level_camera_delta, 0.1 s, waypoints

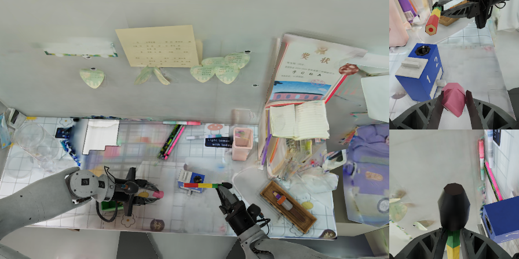R 68 1097 284, -52 3 85, -21 96 -17, 14. L -128 1097 259, 81 58 3, -2 9 -100, 25. Camera 1227, -1 91 41, 100 1 0

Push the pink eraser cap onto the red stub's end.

R495499500500500500486 L509491506498498488483
